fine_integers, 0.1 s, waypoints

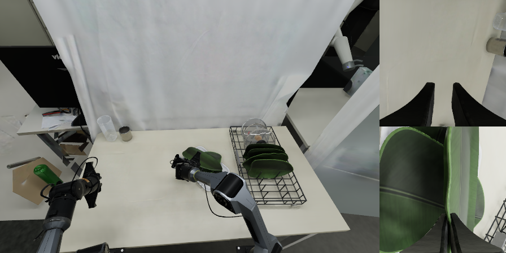R 417 -80 83, 59 -37 -72, 61 -39 69, 3. L 243 346 237, 57 11 -82, 80 14 58, 19. Camera -98 -7 913, 70 -3 -72, -2 -100 3
41696,-8041,8274,21307,11713,4734,285,24265,34573,23714,17141,20524,6612,1878

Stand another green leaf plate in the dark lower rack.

41617,-8033,13671,21318,11739,4742,0,24289,34597,23752,17104,20534,6614,1974
